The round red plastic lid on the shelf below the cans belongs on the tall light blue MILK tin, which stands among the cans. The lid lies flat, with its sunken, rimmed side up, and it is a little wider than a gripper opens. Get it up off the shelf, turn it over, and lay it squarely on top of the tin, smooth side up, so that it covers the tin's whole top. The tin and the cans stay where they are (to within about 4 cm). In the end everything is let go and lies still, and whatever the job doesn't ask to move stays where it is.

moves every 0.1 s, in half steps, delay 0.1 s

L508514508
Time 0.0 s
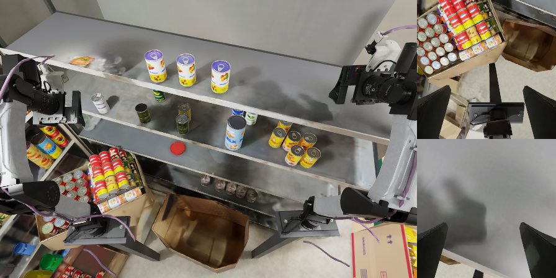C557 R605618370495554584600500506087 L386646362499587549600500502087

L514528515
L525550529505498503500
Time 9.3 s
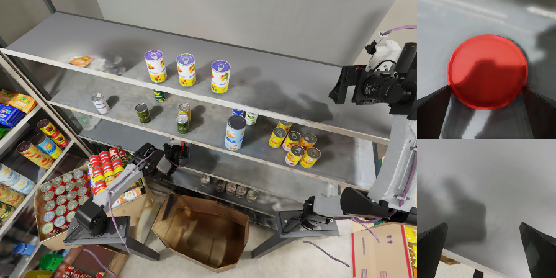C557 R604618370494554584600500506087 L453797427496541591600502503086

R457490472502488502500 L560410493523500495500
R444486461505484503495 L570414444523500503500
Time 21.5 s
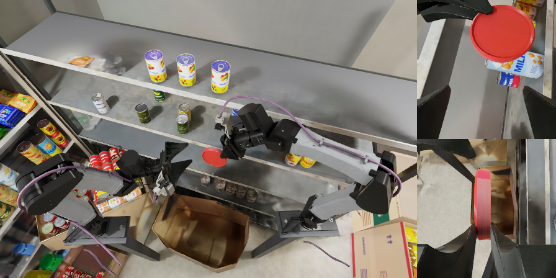C557 R513670346425564518532510594017 L484674347599493513510597479087

R536480523567500477490 L480538484492504508500
R537476529569502477490 L487536486492504508500
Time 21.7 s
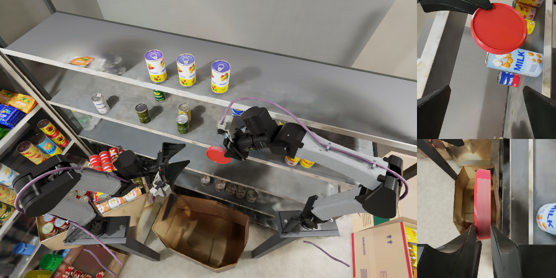C557 R516669346429565526530495595017 L483674346599492512510597479087

R538458535571504476490 L490540490490502508500
R542446534571504476490 L490538492490502508500
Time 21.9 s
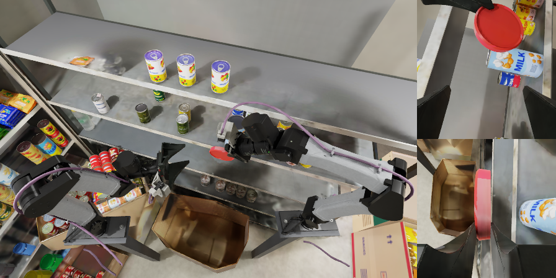C557 R519669347433565536528477593017 L483674346599492511510597480087

R544434531570506474490 L488540492490502508500
R550428530570508474490 L488538492490502508500
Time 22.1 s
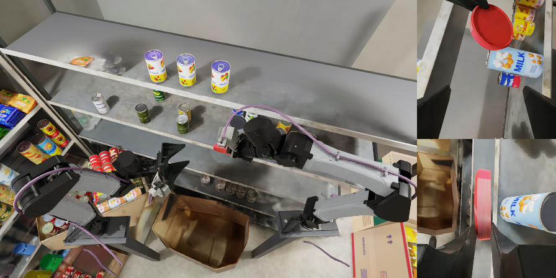C557 R522666349437562547525459588017 L483674346599492511510597480087

R552434530569508471490 L490538492490500508500
R551442528569510469490 L490538492490500508500
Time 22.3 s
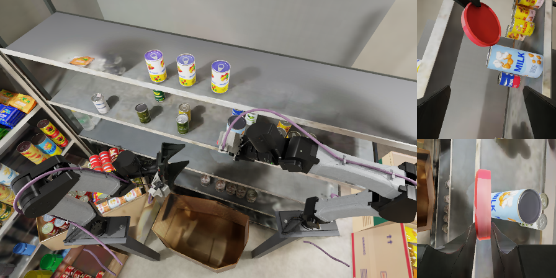C557 R525662350441557557521443579017 L483674346599492511510597480087

R549456526567510467490 L490540492490500508500
R548470524566510465490 L490540492490500508500
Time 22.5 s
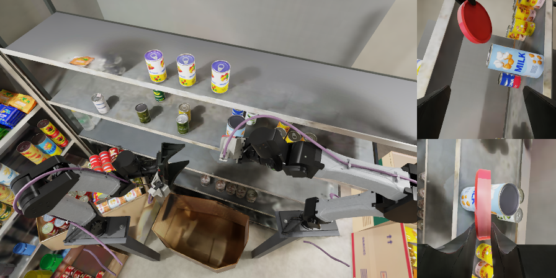C557 R528659352445551566516429568017 L482673346599492511510597480087

R548484522561510462490 L490542492490500508500
R545494521559510459490 L490542492490502508500
